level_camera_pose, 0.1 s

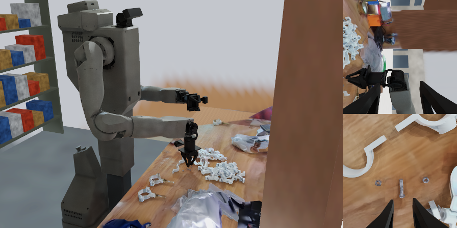R 95 846 1550, 1 100 1, 78 -1 62, 23. L 160 626 1849, 39 0 -92, -1 -100 0, 49. Camera 883, 0 34 94, 100 0 0
R524711637501600501578499562023 L540656712539500408499400500049

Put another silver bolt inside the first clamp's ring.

R523713638501600500579499562023 L540657712539500408499400500050
